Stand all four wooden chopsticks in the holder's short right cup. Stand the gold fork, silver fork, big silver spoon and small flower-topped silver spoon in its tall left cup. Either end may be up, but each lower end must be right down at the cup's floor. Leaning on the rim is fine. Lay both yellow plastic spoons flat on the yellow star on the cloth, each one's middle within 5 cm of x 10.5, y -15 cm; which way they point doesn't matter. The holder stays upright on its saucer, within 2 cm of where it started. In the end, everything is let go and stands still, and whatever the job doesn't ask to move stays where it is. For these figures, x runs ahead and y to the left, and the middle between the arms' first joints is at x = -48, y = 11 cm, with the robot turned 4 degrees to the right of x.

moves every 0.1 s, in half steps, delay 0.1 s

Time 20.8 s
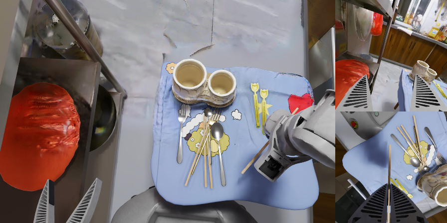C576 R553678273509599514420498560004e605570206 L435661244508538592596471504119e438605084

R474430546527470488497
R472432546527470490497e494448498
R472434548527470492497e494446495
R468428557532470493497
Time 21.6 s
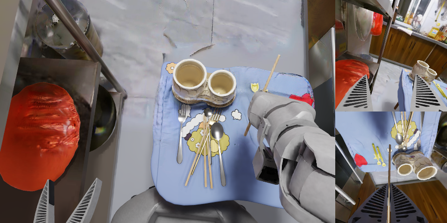C576 R542652293505583555402492521004e606556203 L435661244508538592596471504119e438605084

R471458540526470502497
R473464536526470504497
R473468536527470506497
R476478532525472508497
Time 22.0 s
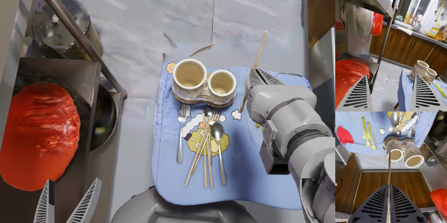C576 R535643302490570571401488497004e611558196 L435661244508538592596471504119e438605084

R478484532525472508497
R482498528523472510497
R488512525521472512497
R492522523519472515497
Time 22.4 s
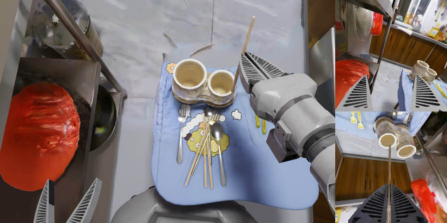C576 R529638309469554578405484473004e616565189 L435661244508538592596471504119e438605084

R496530520519472515497
R499546514515478513497
R501560508511484511497
R500576500504490506497
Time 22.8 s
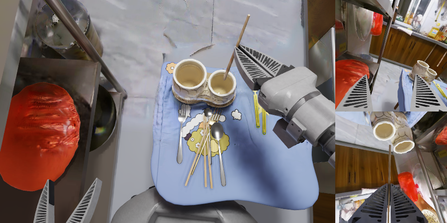C576 R527642314449538577414480453004e618574185 L435661244508538592596471504119e438605084

R500586496
R496556494
R495556492e493532509
R496566496e491542513
